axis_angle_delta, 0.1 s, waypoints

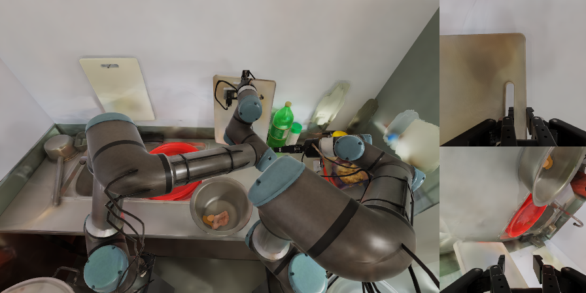R 457 -281 271, 33 80 -50, -54 60 60, 46. L 690 -124 461, 97 0 -23, 23 2 97, 21. Camera -111 -42 928, 66 2 -75, 3 -100 1

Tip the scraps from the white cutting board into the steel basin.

right position: -1.1 -0.3 1.0; rotation: -0.65 0.68 -0.33 8.0; gripper: 4.5
left position: 1.2 -0.2 -1.2; rotation: -0.29 -0.96 0.01 1.6; gripper: 0.0
